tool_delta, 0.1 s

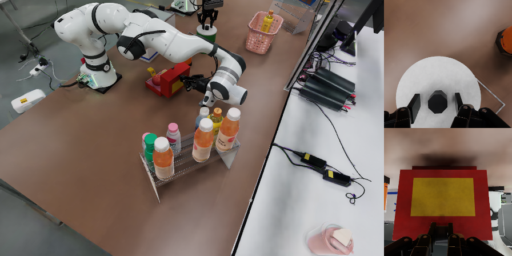R -4 735 850, -74 26 62, -64 0 -77, 19. L 138 718 1347, 7 99 -13, -90 0 -43, 54. Camera 877, 4 81 59, 100 -5 0

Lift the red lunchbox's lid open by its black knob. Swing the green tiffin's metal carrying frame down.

R504493502501500501481 L500500500500500500499
